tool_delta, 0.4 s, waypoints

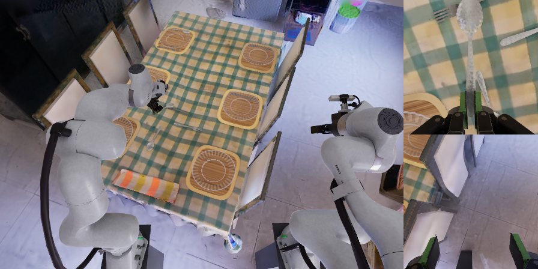R 470 825 504, 0 88 48, 100 -2 4, 88. L -263 1088 790, 6 99 8, 79 1 -61, 11. Camera 1225, -1 86 51, 100 1 0

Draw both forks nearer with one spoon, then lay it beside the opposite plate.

R500500500 L491431499494499543489
